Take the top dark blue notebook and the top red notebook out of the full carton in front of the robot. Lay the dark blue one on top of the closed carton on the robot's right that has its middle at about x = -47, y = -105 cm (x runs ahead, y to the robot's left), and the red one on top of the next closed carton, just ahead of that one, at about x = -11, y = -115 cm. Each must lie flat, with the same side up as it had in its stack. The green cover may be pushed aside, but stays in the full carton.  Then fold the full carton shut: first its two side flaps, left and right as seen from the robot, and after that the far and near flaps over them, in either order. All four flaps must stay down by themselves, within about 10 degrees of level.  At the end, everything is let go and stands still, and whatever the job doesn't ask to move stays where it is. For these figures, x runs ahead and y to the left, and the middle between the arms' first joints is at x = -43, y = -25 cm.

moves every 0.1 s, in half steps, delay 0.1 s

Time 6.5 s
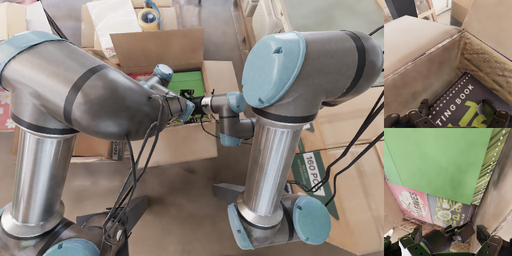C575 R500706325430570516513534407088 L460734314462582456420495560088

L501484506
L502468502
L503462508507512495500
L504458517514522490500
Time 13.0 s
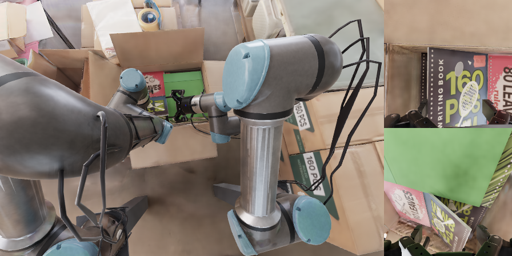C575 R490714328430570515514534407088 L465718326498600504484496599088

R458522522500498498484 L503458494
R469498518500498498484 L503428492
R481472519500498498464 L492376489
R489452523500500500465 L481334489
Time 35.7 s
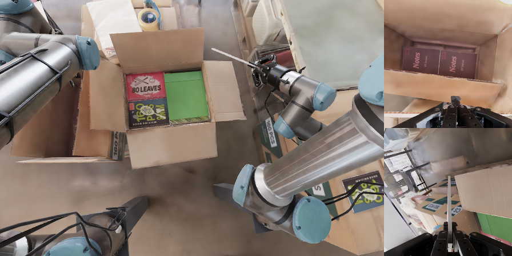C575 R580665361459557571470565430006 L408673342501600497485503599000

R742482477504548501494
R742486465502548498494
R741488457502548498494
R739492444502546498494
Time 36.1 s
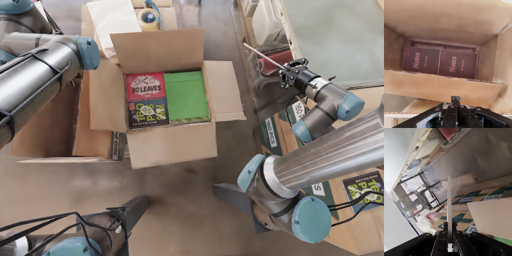C575 R610662359474556579457566439006 L408673342501600497485503599000

R736494436502546498494
R733498425502546498494
R731500417502546498494
R726502406502546498494
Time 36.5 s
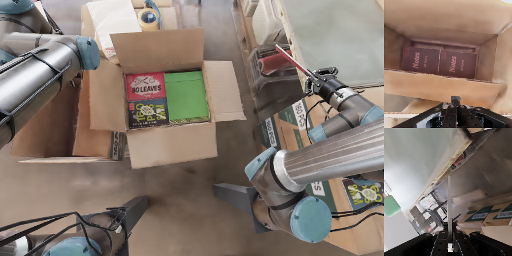C575 R639661352491556583447567449006 L408673342501600497485503599000

R723506399502546498494
R721510389502544498494
R717512384502544498494
R714514378502542498494
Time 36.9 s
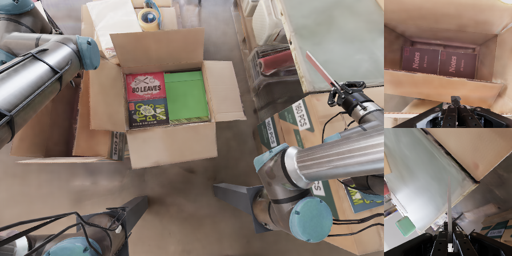C575 R666662340507555583439568460006 L408673342501600497485503599000

R711514373502542498494
R709514371502542498494
R709516369502542498494
R707518371502542498494
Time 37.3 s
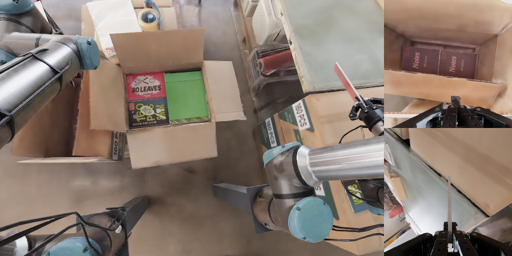C575 R692663325523554581434569472006 L408673342501600497485503599000

R702522374502542498494
R674546390500536498494
R645570408500530498494
R598588436500520498494
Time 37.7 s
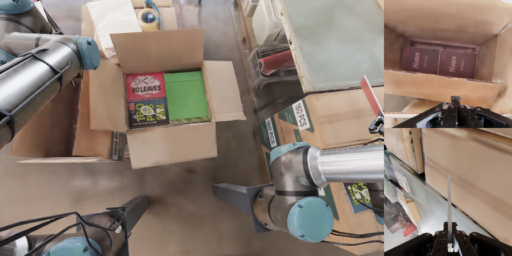C575 R716666311537553576431570484006 L408673342501600497485503599000

R562598461500514500494
R533586479500508500494
R516570490
R507544493502502500516
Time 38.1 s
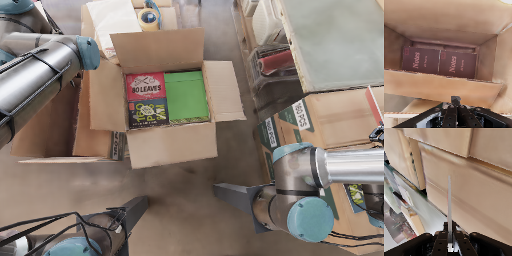C575 R725676305542553574430571489006 L408673342501600497485503599000

R503524492502500500516
R501508494502500500536
R498500498500500500536
R494504501500500502540
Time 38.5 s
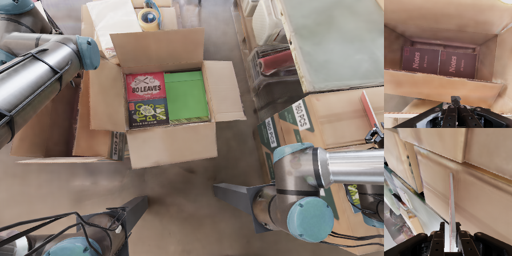C575 R726680304543552574430571490020 L408673342501600497485503599000

R489512504500500502540
R483528508500500502540
R478542511500500500540
R470558510500500502531
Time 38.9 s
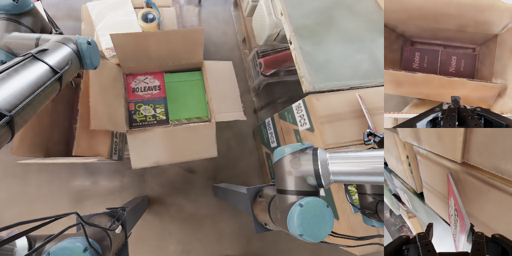C575 R725681304543553574430571490059 L408673342501600497485503599000

R465568507500500502525
R449564503500500502511
R434556496500500502506
R444540496
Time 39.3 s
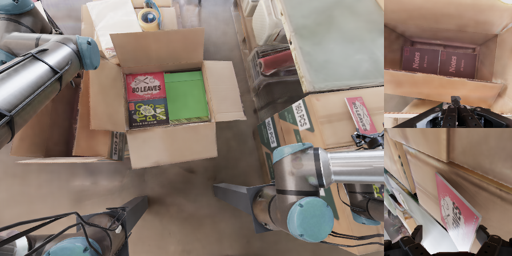C575 R721688305543553573430571490087 L408673342501600497485503599000

R458526496
R474514498
R486508500
R492504501
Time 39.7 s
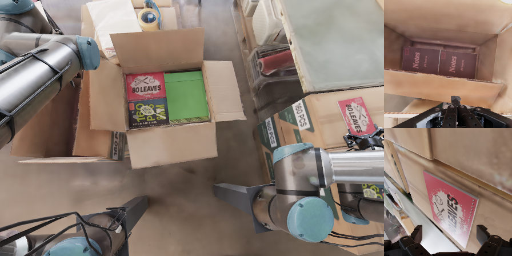C575 R716691304543553573430571490087 L408673342501600497485503599000

R496504499
hold
hold
hold
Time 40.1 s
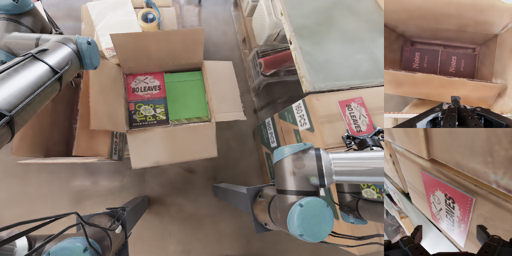C575 R715692304542553573430570490087 L408673342501600497485503599000

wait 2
R481472481500498500500 L498532502498500500500
R459444462500496500500 L497564504
R420410482500484502500 L497584504
R387384510499476506500 L498596502
R348400542494458511489 L508570501
